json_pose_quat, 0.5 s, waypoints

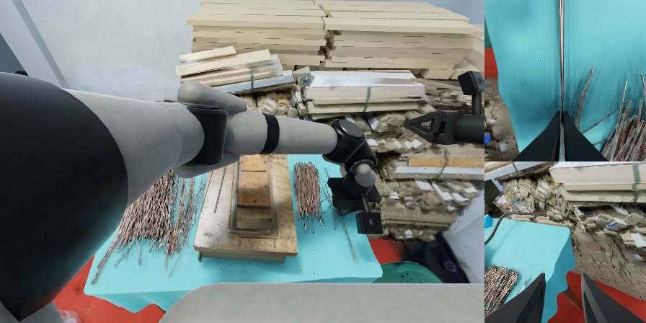R 528 -346 190, 77 45 -46, 37 -89 -24, 31. L 400 -187 17, 0 2 -100, 0 100 2, 3. Base. Camera 64 60 530, 70 0 -71, 0 -100 0
{"right": {"position": [0.528, -0.346, 0.190], "rotation": [0.204, -0.847, -0.105, -0.480], "gripper": 0.031}, "left": {"position": [0.400, -0.187, 0.017], "rotation": [0.002, 0.002, -1.000, -0.011], "gripper": 0.003}, "base": [0.000, 0.000, 0.000]}

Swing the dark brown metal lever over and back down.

{"right": {"rotation": [0.204, -0.847, -0.107, -0.479], "gripper": 0.033}, "left": {"position": [0.399, -0.189, 0.014], "rotation": [0.001, -0.002, -1.000, -0.007], "gripper": 0.018}}
